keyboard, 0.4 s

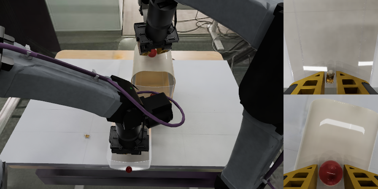R 31 329 480, -7 91 41, 98 -1 20, 27. L -32 533 279, -2 99 13, 100 2 -3, 9. Camera 559, 0 73 68, 100 0 0

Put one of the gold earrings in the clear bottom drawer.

R> x27 L> x9
